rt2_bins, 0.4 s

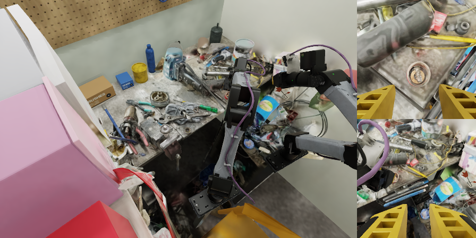R 260 -263 251, 73 -19 -66, -25 -97 -1, 22. L 429 -180 83, 43 -37 -83, -66 -76 0, 47. Camera -105 425 827, 52 -27 -81, -45 -89 0

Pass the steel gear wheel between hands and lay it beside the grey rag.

0 128 146 128 134 115 157 193 116 159 153 129 134 148 101
